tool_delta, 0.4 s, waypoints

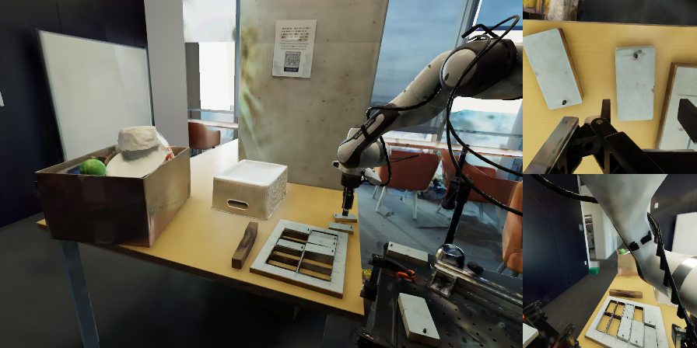R 370 464 950, -1 100 1, -27 1 -96, 66. Camera 559, 2 32 95, 100 -5 0

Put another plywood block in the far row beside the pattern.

R496499574498501495501
